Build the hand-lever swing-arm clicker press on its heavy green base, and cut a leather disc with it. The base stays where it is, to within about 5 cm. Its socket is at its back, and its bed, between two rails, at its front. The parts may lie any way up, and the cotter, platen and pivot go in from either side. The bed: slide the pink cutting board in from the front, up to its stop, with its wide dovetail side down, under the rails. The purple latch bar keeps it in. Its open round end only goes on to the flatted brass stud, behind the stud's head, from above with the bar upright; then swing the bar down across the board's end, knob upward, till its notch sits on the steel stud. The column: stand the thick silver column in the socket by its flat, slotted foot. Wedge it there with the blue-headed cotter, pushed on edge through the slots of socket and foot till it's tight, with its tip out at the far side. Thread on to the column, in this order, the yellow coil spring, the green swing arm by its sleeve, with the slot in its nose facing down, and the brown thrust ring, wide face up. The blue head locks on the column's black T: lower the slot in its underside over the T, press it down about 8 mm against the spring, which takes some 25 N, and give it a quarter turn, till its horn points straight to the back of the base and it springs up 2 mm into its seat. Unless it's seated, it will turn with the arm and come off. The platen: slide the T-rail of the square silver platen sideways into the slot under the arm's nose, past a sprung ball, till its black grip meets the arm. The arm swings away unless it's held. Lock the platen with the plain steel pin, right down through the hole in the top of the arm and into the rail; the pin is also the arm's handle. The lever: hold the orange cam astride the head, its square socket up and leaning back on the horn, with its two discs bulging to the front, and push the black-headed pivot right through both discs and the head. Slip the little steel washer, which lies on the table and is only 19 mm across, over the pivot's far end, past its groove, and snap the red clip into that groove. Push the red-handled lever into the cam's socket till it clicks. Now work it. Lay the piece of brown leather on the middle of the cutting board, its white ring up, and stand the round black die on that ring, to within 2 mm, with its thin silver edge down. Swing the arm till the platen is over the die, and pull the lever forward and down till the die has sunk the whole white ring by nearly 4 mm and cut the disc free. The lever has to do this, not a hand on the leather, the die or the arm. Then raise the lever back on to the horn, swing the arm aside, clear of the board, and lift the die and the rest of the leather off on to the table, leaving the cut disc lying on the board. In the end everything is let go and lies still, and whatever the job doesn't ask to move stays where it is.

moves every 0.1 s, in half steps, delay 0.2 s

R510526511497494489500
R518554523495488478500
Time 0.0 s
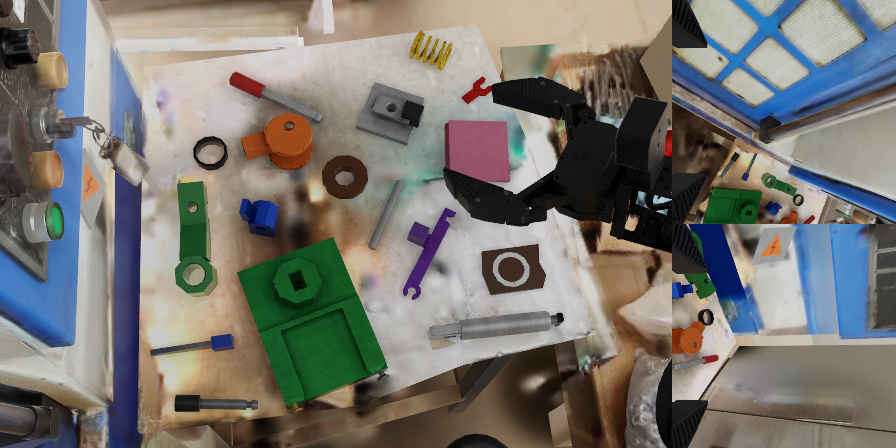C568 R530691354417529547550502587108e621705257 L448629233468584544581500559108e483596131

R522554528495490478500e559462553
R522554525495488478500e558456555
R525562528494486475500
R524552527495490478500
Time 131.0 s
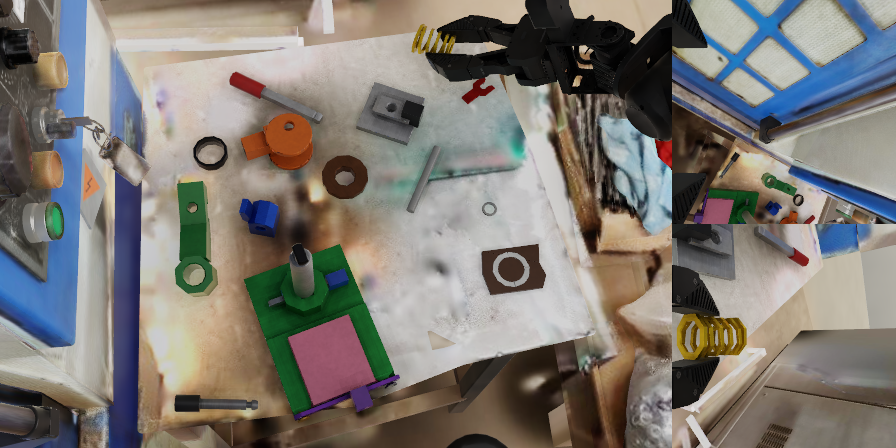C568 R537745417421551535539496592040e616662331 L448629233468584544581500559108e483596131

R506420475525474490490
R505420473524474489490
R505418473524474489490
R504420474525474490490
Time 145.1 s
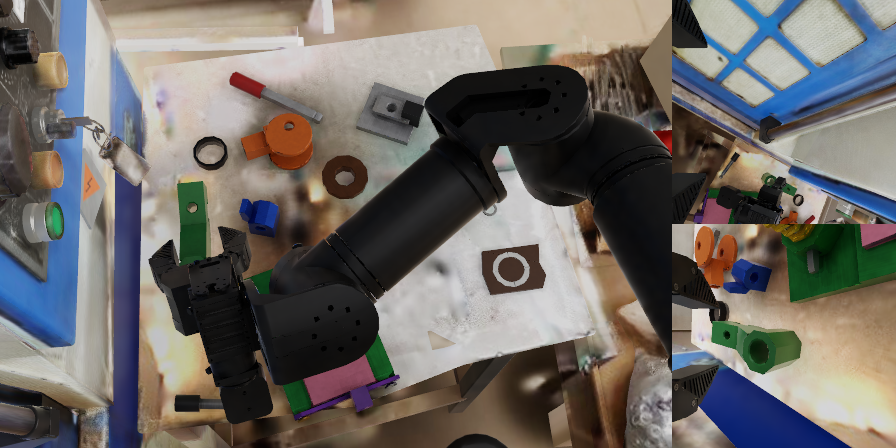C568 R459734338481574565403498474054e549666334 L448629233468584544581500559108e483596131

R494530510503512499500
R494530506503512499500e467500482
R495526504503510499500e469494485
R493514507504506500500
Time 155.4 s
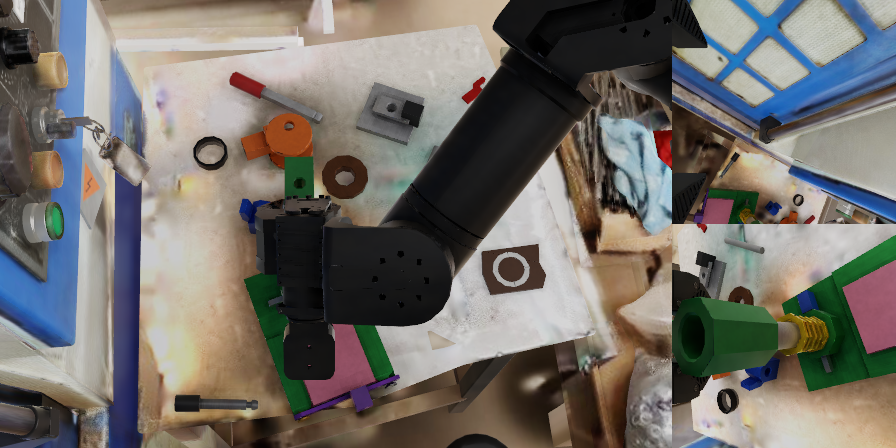C568 R491724343498584555400499498034e560630340 L448629233468584544581500559108e483596131

R502524501
R502522501
R502520501
R500518500
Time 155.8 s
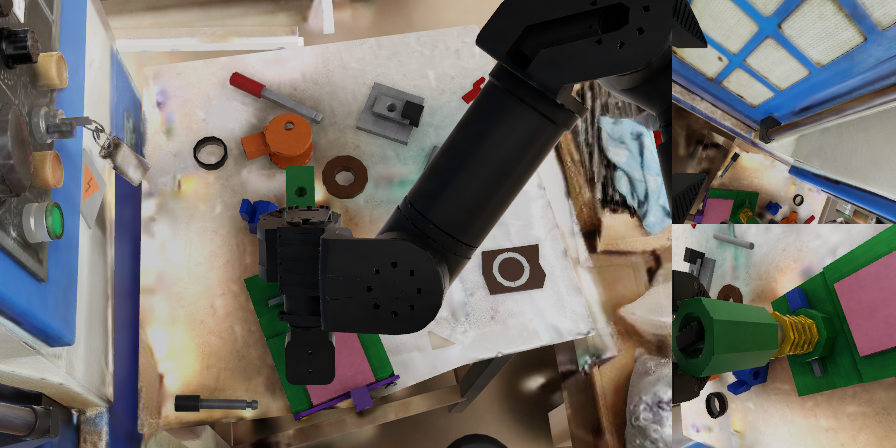C568 R491729343498584555400499498034e558633340 L448629233468584544581500559108e483596131

R499514502
R502514501
R502514501
R500514500
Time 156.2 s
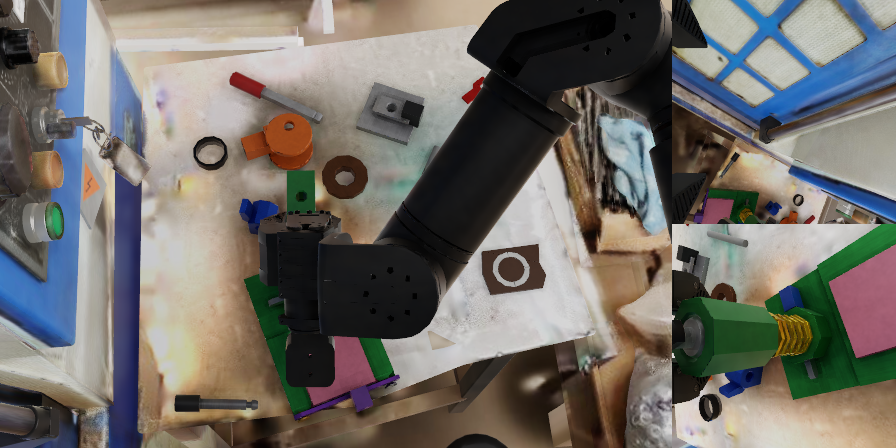C568 R491732343498584555400499498034e557635340 L448629233468584544581500559108e483596131

R500508500
hold
hold
hold
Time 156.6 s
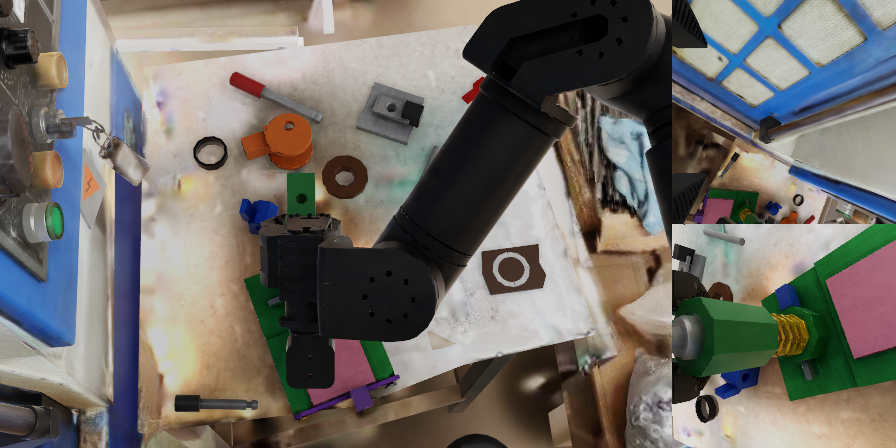C568 R491733343498584555400499498034e557635340 L448629233468584544581500559108e483596131

hold
R502502501501500498517
R502502501501500498517
R502502501500500500514
R502502501500500500506
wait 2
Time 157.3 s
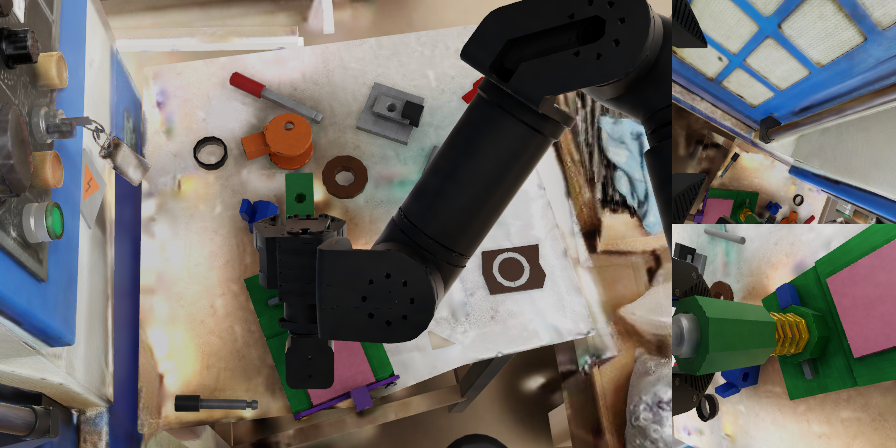C568 R491733343498583555400499498049e557635340 L448629233468584544581500559108e483596131

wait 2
R503500499
R502498497
R502468478
R503440462
R493436489489506498500
R488446523477514495500
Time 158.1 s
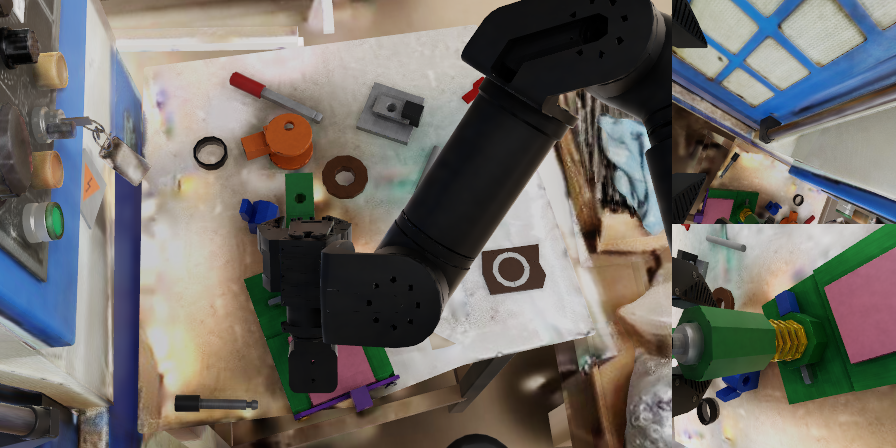C568 R493729340500583555400500499049e558634340 L448629233468584544581500559108e483596131

R491460556475516498519
R494474567477510502519
R503496570477508502531
R508504571479508503522
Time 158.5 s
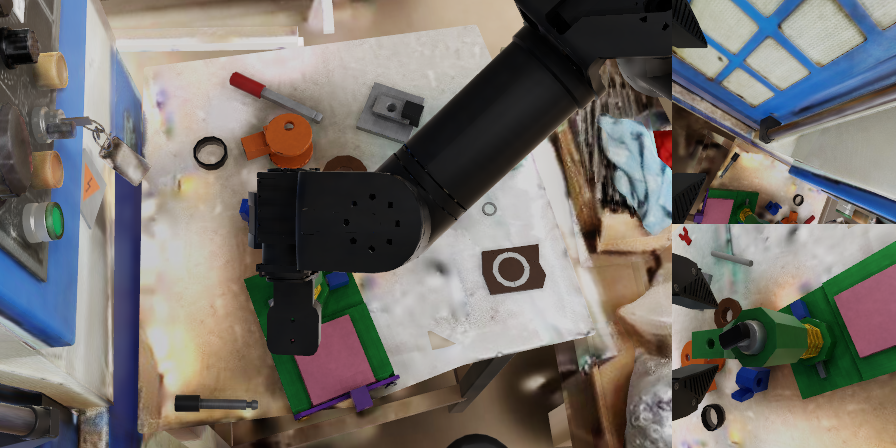C568 R493723347507591540400506505063e566631341 L448629233468584544581500559108e483596131

R505504548486506503514
R508514543485506502505
R511528547479506503500
R516530557480508502500
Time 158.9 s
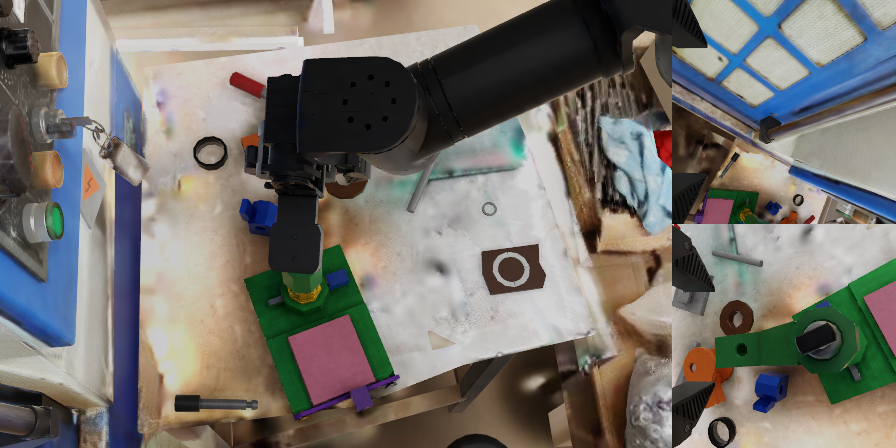C568 R495726358508596528400506507084e574633343 L448629233468584544581500559108e483596131

R519540541482498503500
R519548526481490507500e521538504
R523550519482492505500e518538502
R512532515489496503500
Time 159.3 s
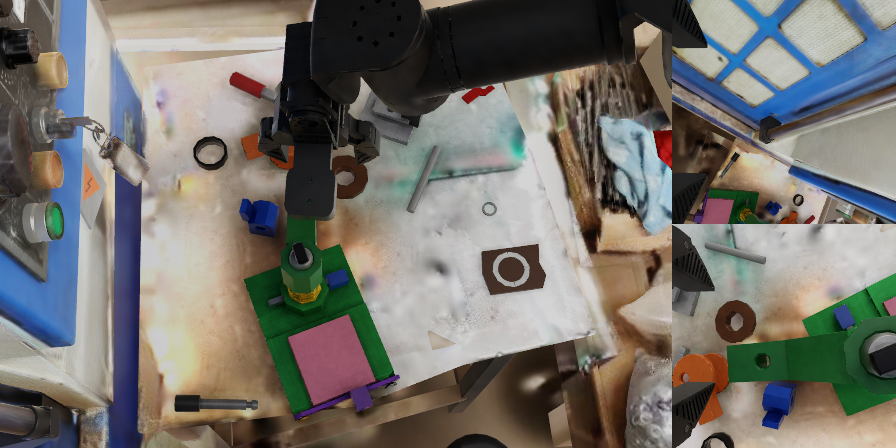C568 R500735366505599514400505505084e577638343 L448629233468584544581500559108e483596131

R506522509492494505500
R502522504491492506500
R508522505492494505500
R506518506493496503500
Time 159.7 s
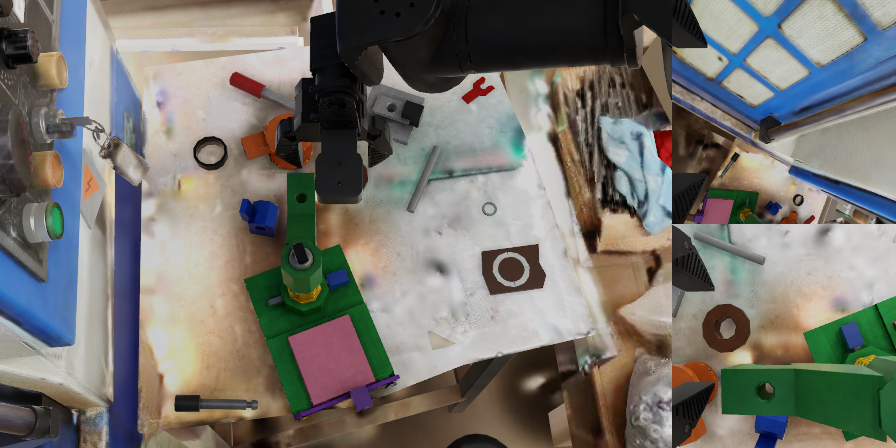C568 R502742368502600506400503499084e578642344 L448629233468584544581500559108e483596131

R506514506494496501500
R502512504
R502510501496498502500
R503510499496496502500
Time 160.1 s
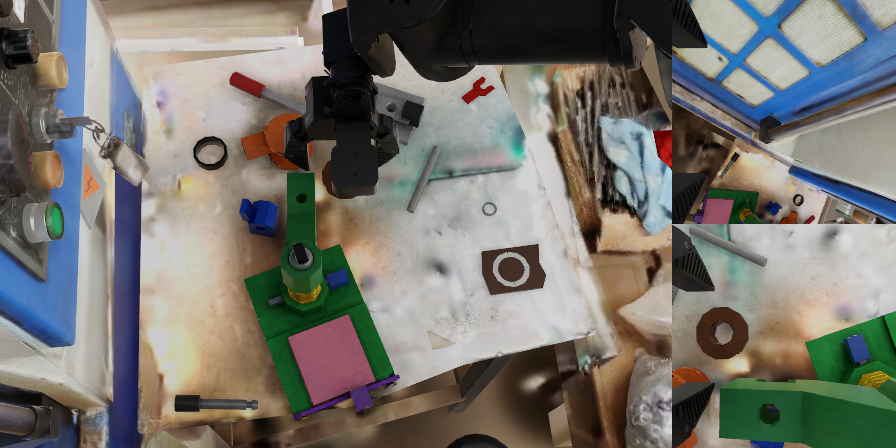C568 R504745369501600503400501497084e578644344 L448629233468584544581500559108e483596131

R505510503496496502500
R503510502
R503506502
hold
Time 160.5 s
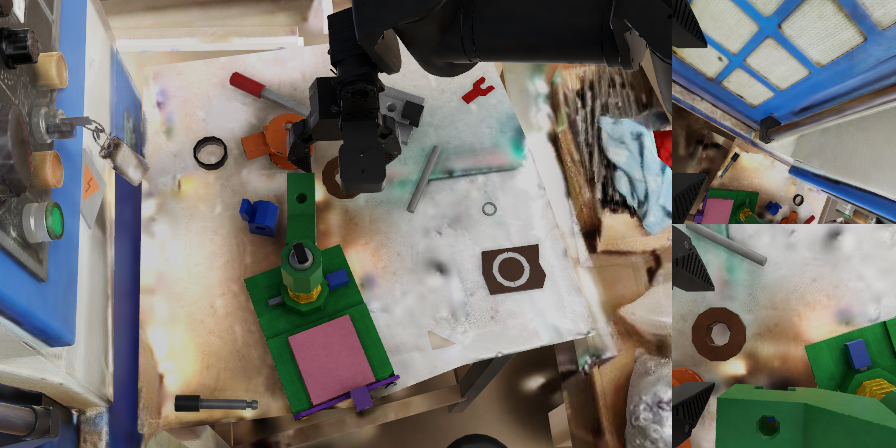C568 R505747369499600501400500494084e578646344 L448629233468584544581500559108e483596131

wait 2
R500518500498498499491
R500532500498500499491
R503536499498500499493
R504530500
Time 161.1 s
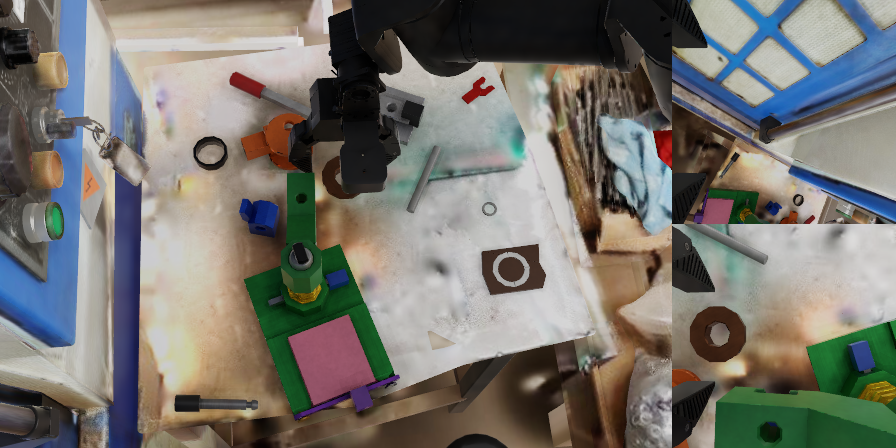C568 R504750369500600500400500494078e577647343 L448629233468584544581500559108e483596131

R502524501
R500518500
R500514500
R502514501
